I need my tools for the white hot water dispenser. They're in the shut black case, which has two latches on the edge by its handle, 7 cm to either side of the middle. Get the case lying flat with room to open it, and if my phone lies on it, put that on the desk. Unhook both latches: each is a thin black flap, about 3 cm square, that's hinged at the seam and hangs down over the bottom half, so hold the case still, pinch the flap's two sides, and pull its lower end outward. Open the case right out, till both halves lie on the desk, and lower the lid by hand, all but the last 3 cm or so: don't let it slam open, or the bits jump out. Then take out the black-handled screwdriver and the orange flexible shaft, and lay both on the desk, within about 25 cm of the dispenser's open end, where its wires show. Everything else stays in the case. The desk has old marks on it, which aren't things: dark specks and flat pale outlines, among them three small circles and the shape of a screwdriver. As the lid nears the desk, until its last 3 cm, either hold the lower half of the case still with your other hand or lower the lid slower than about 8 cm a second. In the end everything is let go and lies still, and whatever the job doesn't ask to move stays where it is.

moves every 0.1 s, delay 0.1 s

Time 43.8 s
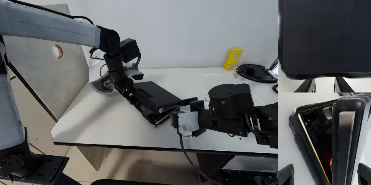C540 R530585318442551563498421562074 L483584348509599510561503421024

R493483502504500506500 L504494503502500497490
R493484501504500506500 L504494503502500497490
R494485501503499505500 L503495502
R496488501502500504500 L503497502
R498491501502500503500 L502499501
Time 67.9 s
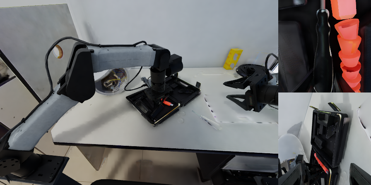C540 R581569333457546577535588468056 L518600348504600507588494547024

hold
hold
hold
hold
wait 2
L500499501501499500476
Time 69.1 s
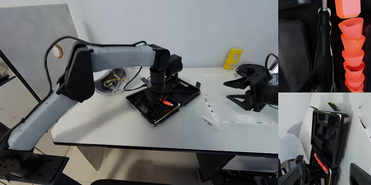C540 R581569333457546577535588468056 L518600348503600506588494547019

L502500501
L502500501
L502500502
L503500502
L503501503
L504503503
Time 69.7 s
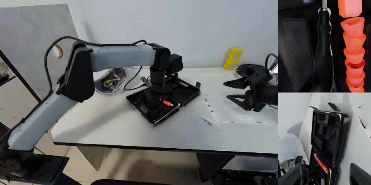C540 R581569333457546577535588468056 L517599348502600506588495547019

L504504502
L503504502
L503503502
L503502502
L503501502
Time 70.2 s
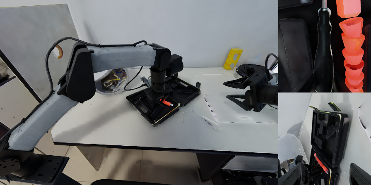C540 R581569333457546577535588468056 L518599348502600507588495547019

L502501501
hold
hold
hold
hold
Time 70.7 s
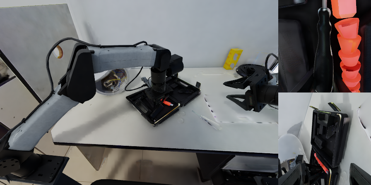C540 R581569333457546577535588468056 L519600348503600507588494547019

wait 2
L499491499
L499482500
L500471500500501499490
L499466499501501498490
L487462494501506498490
L477458490502511498490
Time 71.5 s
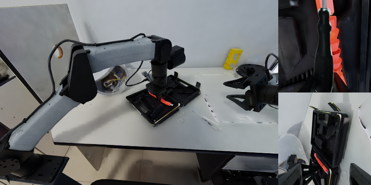C540 R581569333457546577535588468056 L520592349506599509588490547019

L468458488503518499490
L472454490504524496490
L472465492504527497490
L470480493503529499490
L467490491502530501490
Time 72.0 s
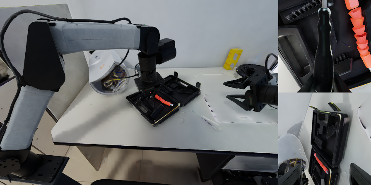C540 R581569333457546577535588468056 L507584343503600508596495527019

L467491490501531501490
L468488490502532498490
L469486490502532497490
L469487490503532496490
L470489490503532495490
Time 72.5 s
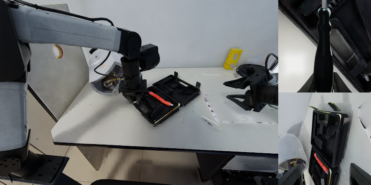C540 R581569333457546577535588468056 L492585338499600506600502492019

L469492489503532495490
L468493489503532494490
L469494490504532494490
L469494490505532493490
L470497489505532493490
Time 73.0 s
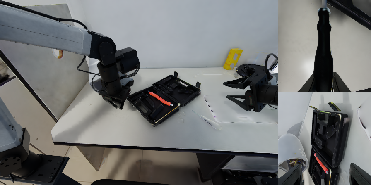C540 R581569333457546577535588468056 L476586331501600507591502458019

L469500489506532493490
L472508490505531495490
L475514492504529496490
L484514495503525497490
L494516498502518496490
